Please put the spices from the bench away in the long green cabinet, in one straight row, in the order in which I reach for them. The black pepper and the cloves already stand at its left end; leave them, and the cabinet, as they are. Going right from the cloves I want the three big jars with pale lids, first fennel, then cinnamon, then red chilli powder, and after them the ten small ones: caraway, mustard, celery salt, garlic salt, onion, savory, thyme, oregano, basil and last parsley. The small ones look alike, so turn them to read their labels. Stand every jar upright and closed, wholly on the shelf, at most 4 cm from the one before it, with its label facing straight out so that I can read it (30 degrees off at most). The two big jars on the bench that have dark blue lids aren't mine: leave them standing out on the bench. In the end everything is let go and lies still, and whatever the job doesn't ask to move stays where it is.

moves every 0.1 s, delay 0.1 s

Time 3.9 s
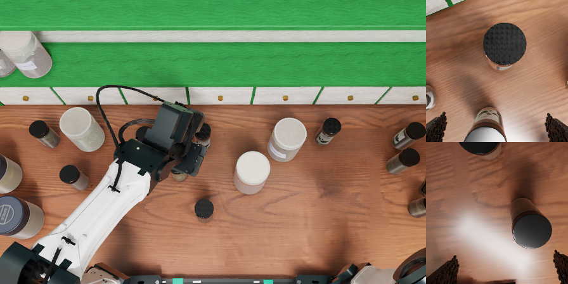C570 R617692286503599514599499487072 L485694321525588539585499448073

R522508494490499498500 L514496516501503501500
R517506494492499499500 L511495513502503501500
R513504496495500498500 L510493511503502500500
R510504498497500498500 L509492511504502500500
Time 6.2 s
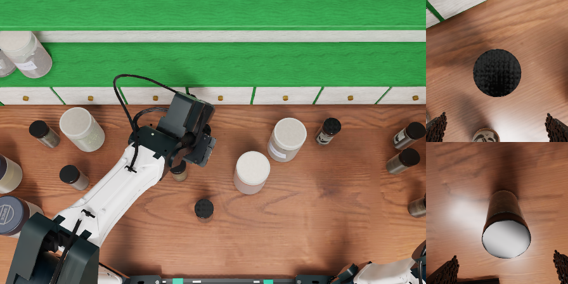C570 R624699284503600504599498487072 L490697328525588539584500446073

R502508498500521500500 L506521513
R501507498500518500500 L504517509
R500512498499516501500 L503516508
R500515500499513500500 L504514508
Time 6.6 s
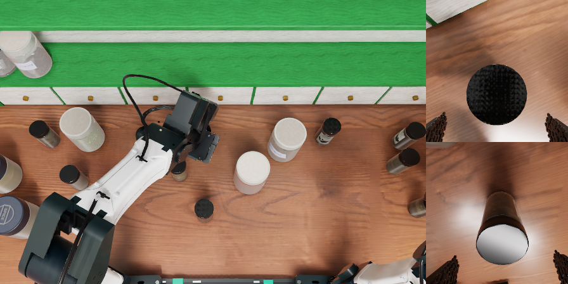C570 R624702284504600503596497472072 L492702331525589539584500446073

R500517499499512501500 L504516508
R499513498499510501500 L502515505
R499510499500507500500 L501512504
R499509500500505500500 L501509504
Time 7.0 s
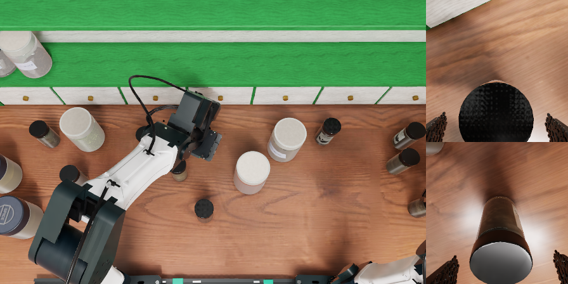C570 R624707283504600503593497464072 L493707334525589539584500446073

R499509499500503500500 L501508503
R499509500 L501508503
R498509499 L501508503
R498508500 L501509503
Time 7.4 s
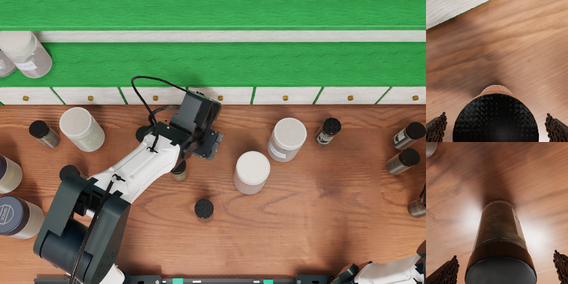C570 R624710283504600503593497463072 L494709335525589539584500446073

R498505500 L501506502
R499502500 L500504501
hold
hold
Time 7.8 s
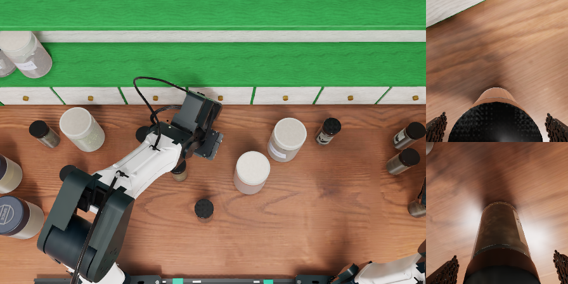C570 R624711283504600503593497463072 L494710335525589539584500446073

R499500500500502500460 L500501500500500500460
R499500500500502500460 L500501500500500500460
R499500500500501500480 L500501500500500500480
R499500500500501500488 L500502500500500500490
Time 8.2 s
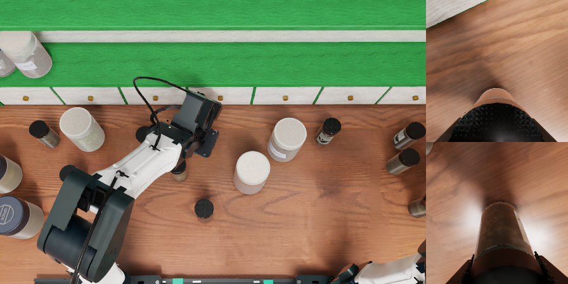C570 R624711283504600502593497462044 L494710335525589539584500446043

R499500500500501500488 L500501500500500500490
R500500500500500500488 L499502499500500500490
R501496502 L499492499
R503491504 L499483498
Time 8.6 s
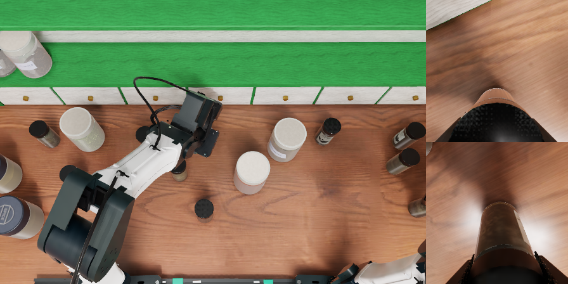C570 R624711283504600502592497461044 L494710336525588539584500446043

R504486504 L506469497500498500490
R505482505 L513456497502496499490
R509478507 L519445499504495497490
R509481507502500497490 L514452501506494496490
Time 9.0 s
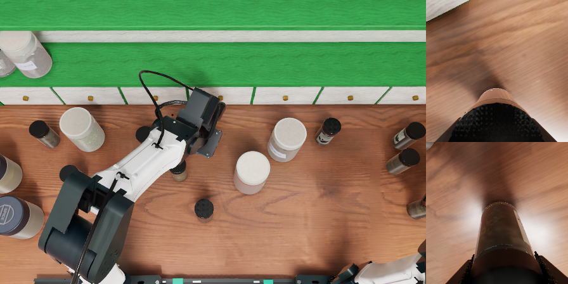C570 R623709282501600500592499461044 L497705333521591535584501445043

R509484507502510497490 L515453501506491496490
R509486507502521497490 L516455496503489497490
R508488507502530496490 L522451494503488497490
R508488507502525496490 L516459498505489496490
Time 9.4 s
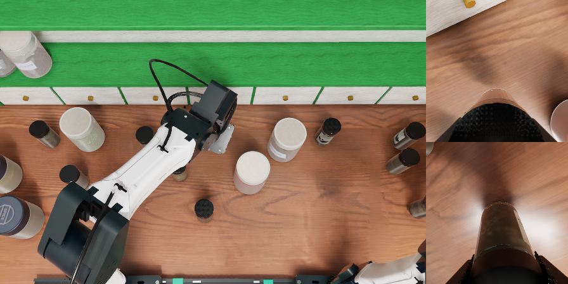C570 R622708283502600499586498448044 L503693332520591537586502450043

R508489506502527496490 L515461498505488496490
R508488506502530496490 L515463494502487498490
R507489506502534497490 L522456493503486497490
R507489506502526497490 L518468497503488497490
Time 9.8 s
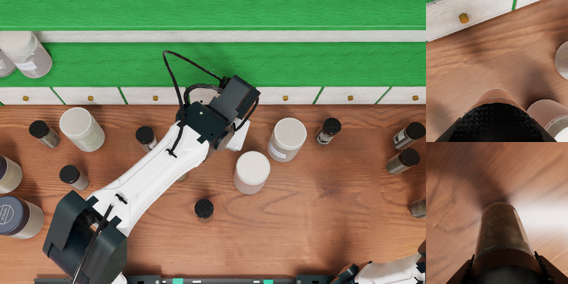C570 R622708284502600498567497426044 L510681330518589541590502456043

R507489506502532496490 L517476496502487498490
R507489506502539496490 L518480493500485500490
R507489506502535496490 L518481494501487499490
R506488507502524497490 L520482493503487497490
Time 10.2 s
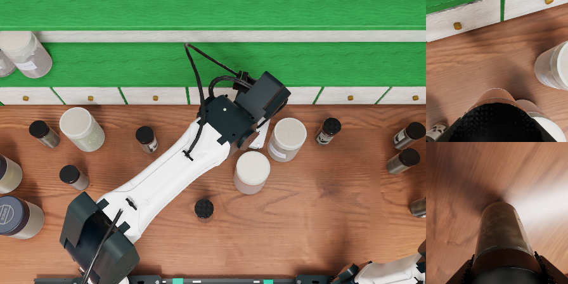C570 R621708285502600496539496408044 L518674327514589542593502464043

R506487508502514497490 L518484491502486498490
R507486512503509497490 L523488487501485499490
R508485515503508497490 L527491486502485499490
R511484519503509496490 L526494486502484498490
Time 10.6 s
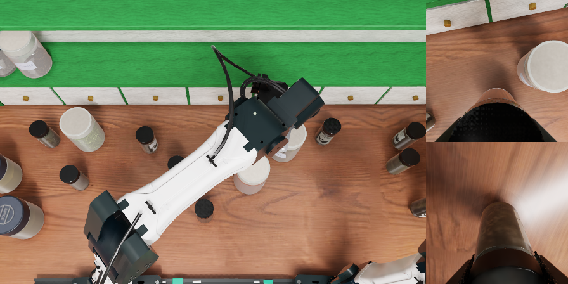C570 R622707286502600496526495404044 L527671322510589544596503472043

R511485521502511497490 L525495486503484498490
R510487522502512498490 L524497486503483498490
R511488522502513498490 L524500486503483498490
R511489522502513498490 L523506486503483498490
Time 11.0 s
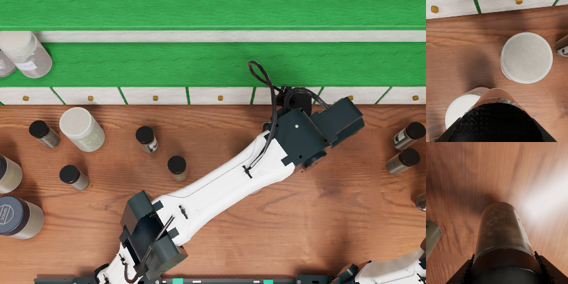C570 R624705290502600495514495401044 L536671316505589545598504482043

R511490522502513498490 L521511486503482498490
R510495521502512498490 L515518487503482498490
R510499520502511498490 L510524489503481498490
R506505515502508498490 L503529490503481499490
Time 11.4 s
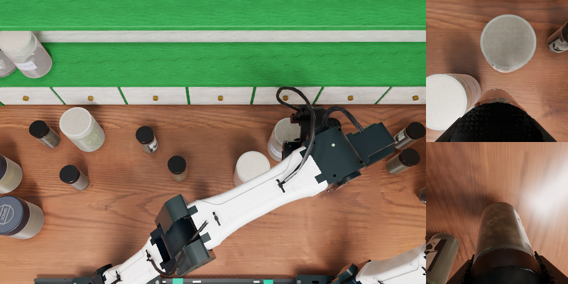C570 R626706294501600494501494400044 L544677311499589546600503495043

R503508511502505498490 L500533491503482499490
R501509509502502498490 L497537491502483501490
R497513505 L494540491501484502490
R498510502 L494541492501485502490
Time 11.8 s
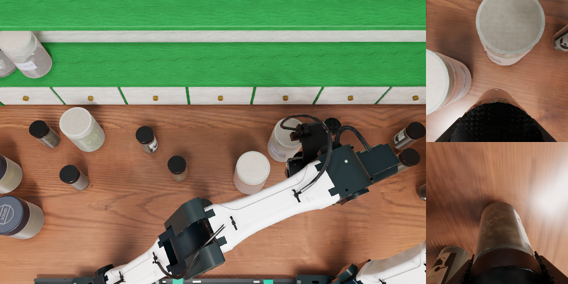C570 R628710296503600496495496400044 L545687307495589546600501509043

R500505500 L493541492502485502490
R500500501500499500528 L492541492502487503490
R500499502501498500528 L492541493502488503490
R500499503501498500518 L491540495501491503505
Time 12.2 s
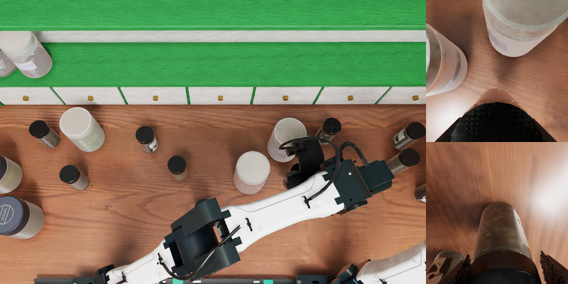C570 R627711296502600495495496400070 L546699305490588546598501520043

R500499503 L490539497501492503500
R500490503 L489532498501494503500
R500482503 L489526498501496504500
R500467505501494499500 L490515501501497504500
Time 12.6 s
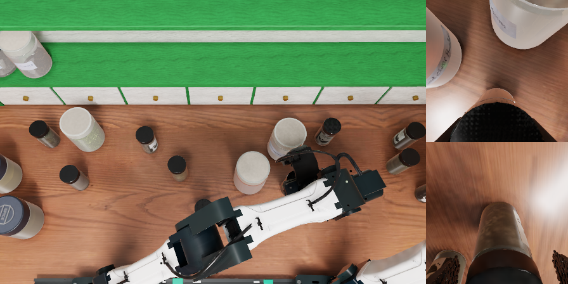C570 R626711295500600494495494400071 L545709304488588545597500524043

R503453510503490497500 L492507503501498504500
R506455513505490495500 L493504504501498503500
R505461514506484494500 L493502504502498503530
R501467514505478495500 L494500504502498502530
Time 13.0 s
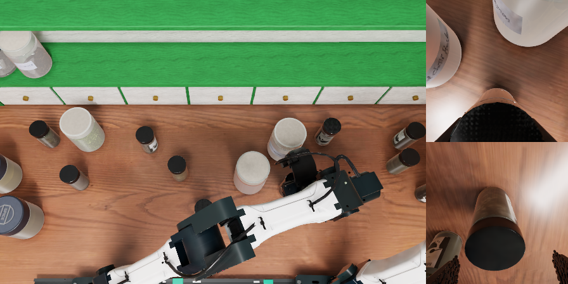C570 R626702295500600493501493400071 L545710304487588545597502524056

R497471515505473496500 L494500504502498502516
R497473517505471496500 L494500503501498502500
R496474517505470496500 L495496501501498502500
R496475518505469496500 L497492498
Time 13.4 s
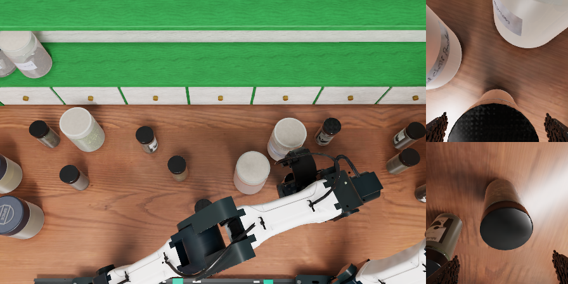C570 R624699297500600494526494403071 L544710305486588545597502524072

R495477517505469496500 L501480492
R496478517505469496500 L505471485
R496479516505470496500 L503463484499498498500
R496479516505470496500 L497461486497498496500
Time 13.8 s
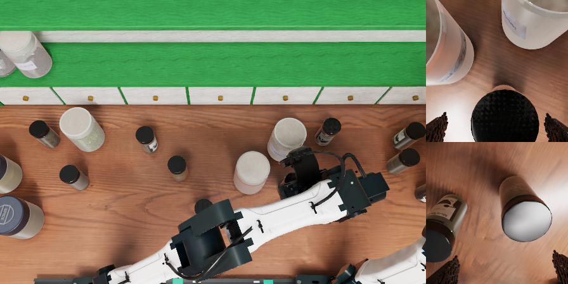C570 R622697299502600496551495414071 L544701301484588545597504525072

R497480514505477497500 L494473492497498496500
R496480514505476497500 L486471498494497494520
R496480515505474497500 L478462502492496492520
R494481517504471497500 L472460503491495492520
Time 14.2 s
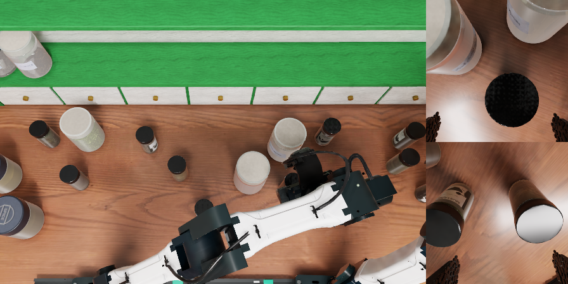C570 R621696300502600497569496427071 L542697300485590541596504526091

R494481518504470497500 L469466505491496494511
R494483517504470498500 L470477503491497496506
R494485516504470498500 L471483500490499497500
R493487516504469498500 L470485501489499496500
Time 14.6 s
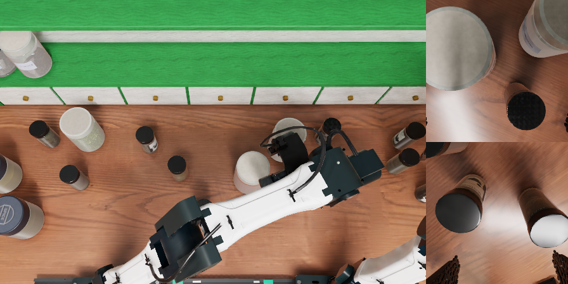C570 R620694303503600499586497448071 L534689303487593535595501531102

R493488517503469498500 L470484502490499495500
R493488517503469499500 L472489504491499495500
R494489517503469499500 L474495503491499495500
R493493516502469499500 L481505502493500496500
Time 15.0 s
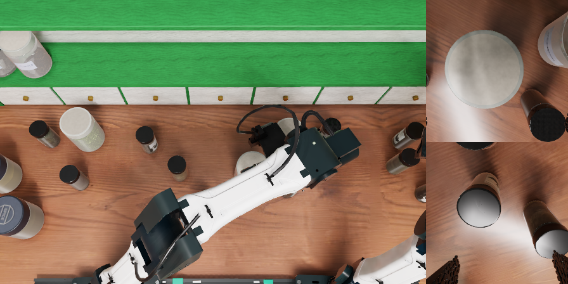C570 R618692306503600502596497474071 L525688306488596527594502535102

R493495516502469499500 L486511501495501497500
R493500516501469499500 L492506497496501497500
R494503516502470499500 L493498495497501498500
R496502513502477499500 L495493496498501497500
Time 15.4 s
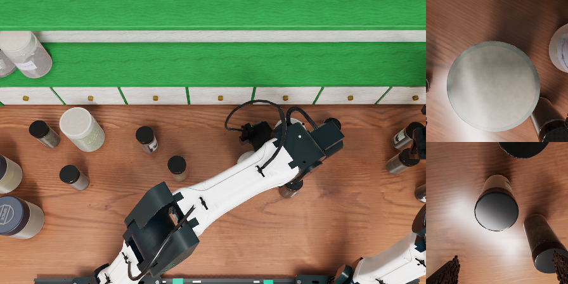C570 R616694308502600502600498501071 L523692307489597524594503535102

R498503510502484499500 L495492497499501497500
R498506506501490500500 L495492497499500497500
R497509505500493500500 L494491496499500497500
R496511503499494501500 L496492497
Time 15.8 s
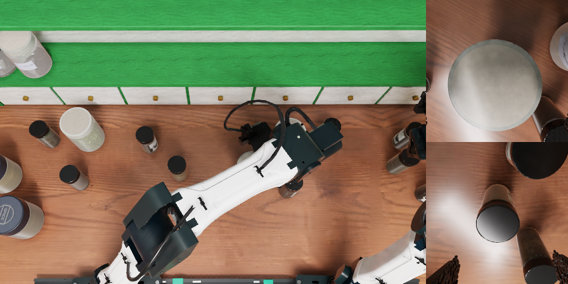C570 R617695310503600505599496512071 L523692307490597523594502534102

R496511502499494501500 L498495499
R496510502499495501500
R496508502499495501500 L499502499
R496506502499496500500 L499502499
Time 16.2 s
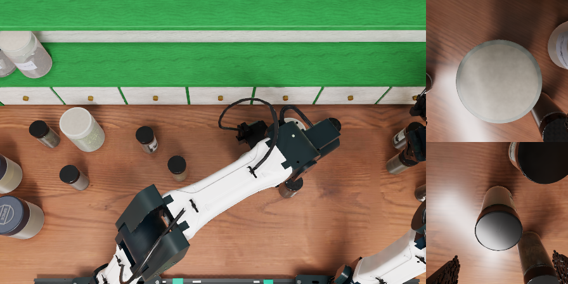C570 R617698310503600504599497514071 L522690307492597523594500534102

R496503502499496500500
R496502502499497500500
R497501502500497500500
R497501502500497500500
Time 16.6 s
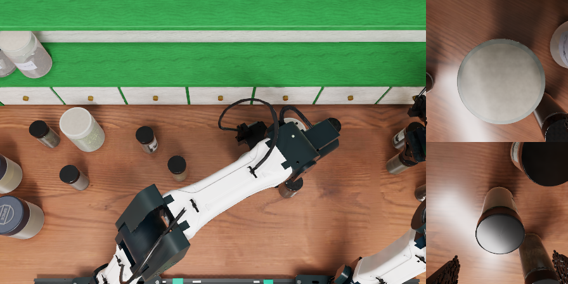C570 R617699311502600504599497515071 L522690306491597522594500534102

R498501502
R499501501
hold
hold
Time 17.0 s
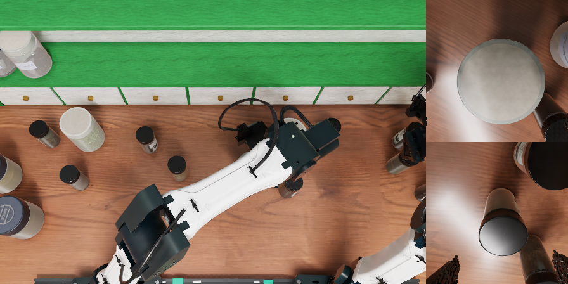C570 R616699311502600504598497517071 L522690306491597522594500534102

hold
hold
R500503501 L500504502
R500505501 L500507504
R500512501 L498516507
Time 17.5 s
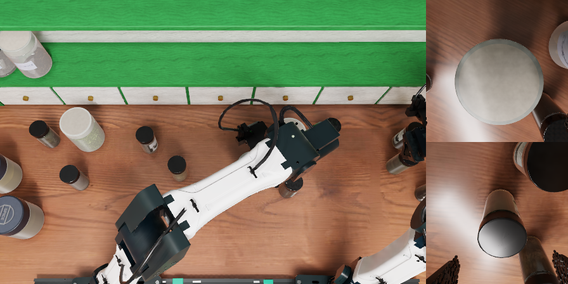C570 R616700311503600505598497518071 L522691307492597523594499534102

R501517501 L496523509
R500513500 L495520506
R500513499 L494520504498501503500
R500511500 L496520504
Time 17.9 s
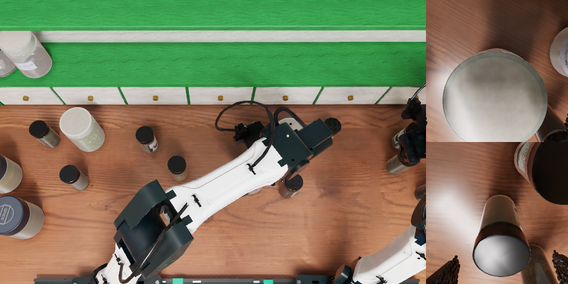C570 R617704312502600504598497518071 L522696309493597524594498535102

R500512499 L496522504498501502500
R499511498 L496521503498500503500
R499509499 L497519502498500503500
R500507499 L497519501498500503500
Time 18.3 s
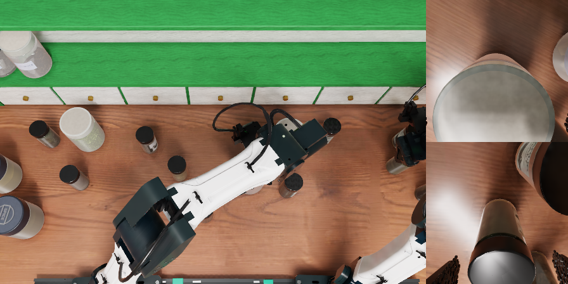C570 R617708312502600504598497518071 L521699311494597524594497535102

R500506500 L497521501498501503500
R500506499 L496521501497501503500
R500506499 L496521501497501504500
R499505499 L496519501497500504500
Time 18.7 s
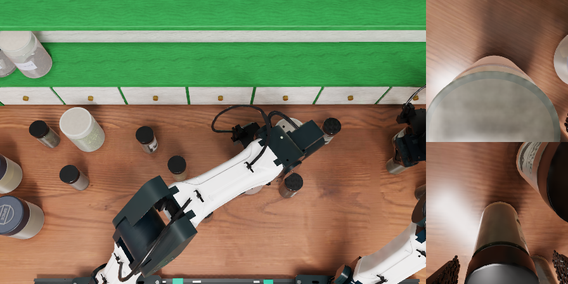C570 R617711312502600504598497518071 L521702312494597524594497534102

R500502500 L497517500497500504500
L498517499497500504500
L498517499497500504500
L498517499497500503500
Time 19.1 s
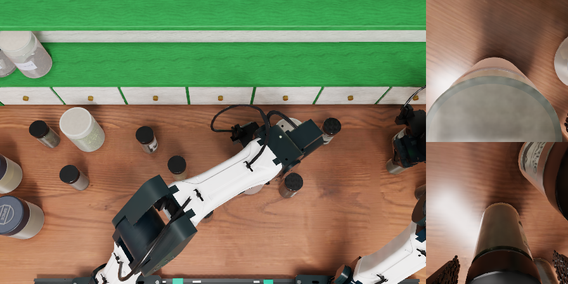C570 R617711312502600504598497518071 L521702312494597525594497534102

L498517499497500504500
L497514499498500503500
L498508499
hold
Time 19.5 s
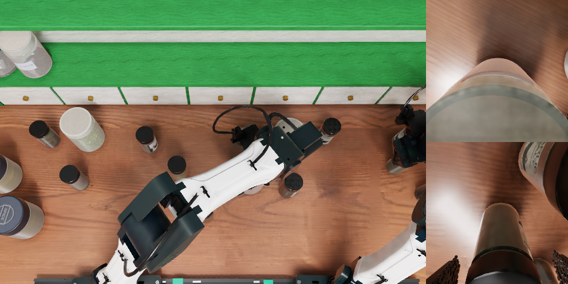C570 R617711312502600504598497518071 L520706311491597522594501534102

hold
hold
R500499500500500500460 L500500500500500500465
R500499500500500500460 L500500500500500500465
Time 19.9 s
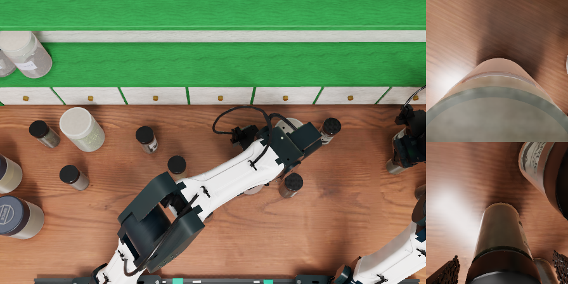C570 R617711312502600504598497518051 L520706311491597522594500534085

R500499500500500500481 L500500500500500500483
R501499501500500500488 L500500500500500500488
R501499501500500500488 L500500500500500500488
R501499501500500500488 L500500500500500500488
R502495503 L502490501
R504490506 L503480502
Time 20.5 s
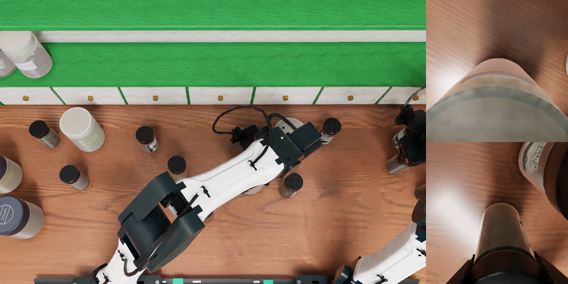C570 R617711312502600504598498518044 L520706311491597522594500534080

R504483505 L503470507500507499490
R504477505 L504462513502514497490
R503482504502520499490 L500467516503521496490
R503487504503540498490 L495472514503525496490
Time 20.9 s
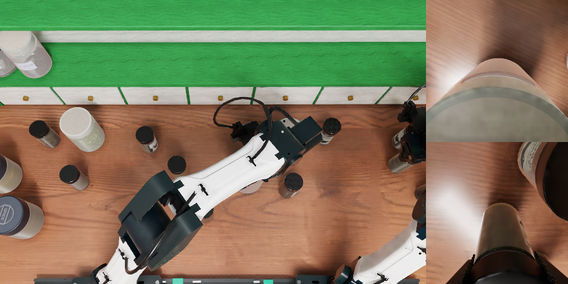C570 R617708312501600502599499515044 L519703313490598520597505526080

R503490503502557498490 L494472513503527496490
R503490502502565498490 L493472511503528496490
R503490502502569497490 L495474512503528496490
R503491502502571497490 L495476511503529496490
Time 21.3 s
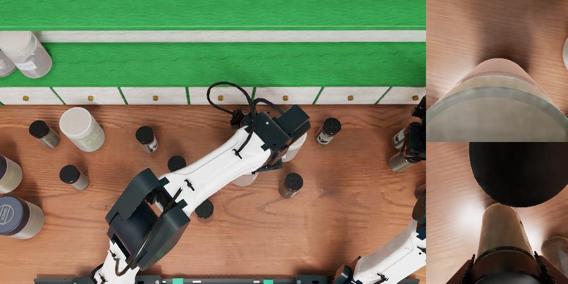C570 R615708313503600500592497460044 L517701317497598520600503501080

R502491501502572498490 L495477511503529496490
R501491501502573498490 L495477511503529496490
R499489502502555498490 L496476511503529496490
R496488503503537498490 L496477511503529496490
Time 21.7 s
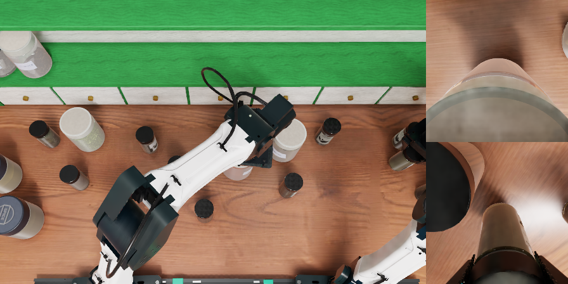C570 R614708315503600496547495412044 L514701320503598518597502475080

R490486506503525498490 L497477510503530496490
R485483508503521499490 L497478510504530495490
R483481509503522499490 L497478511504530495490
R484479512504523498490 L497478510504530495490
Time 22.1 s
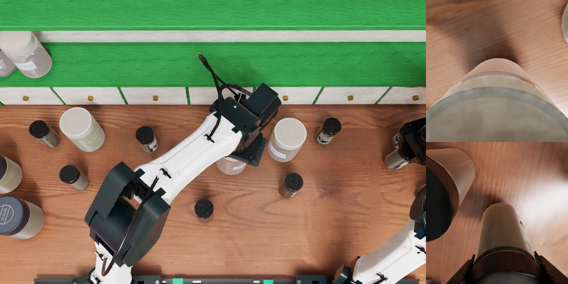C570 R609708316502600493527493404044 L512702323508599515587501450080

R485479515505524497490 L498479511504530495490
R485478517506524497490 L499480511504530494490
R486483516506525497490 L499484510504530494490
R486487516505525497490 L499489510504530494490
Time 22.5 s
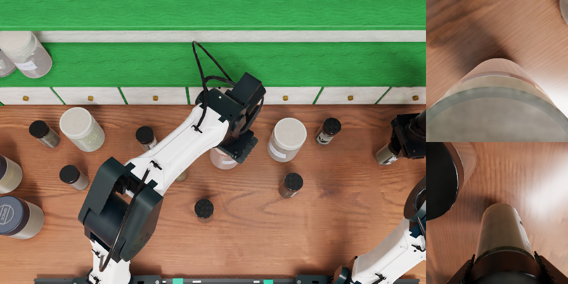C570 R603707321502600492506492401044 L509702326513599511571499429080

R490497511505520498490 L501499507503525495490
R493506507505516498490 L503508505503521496490
R496511502504510499490 L505510501502514496490
R495513495501506500490 L505511498500509497490
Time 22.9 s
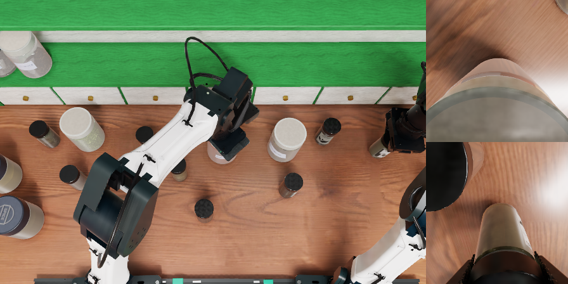C570 R601709325503600495490495401044 L508705328517598510555499416080

R496506496501503500490 L505505498500505498490
R497501497 L505501499499503498490
R497499497501501500529 L504501498499502498524
R497498498501501500529 L504501498499501498524
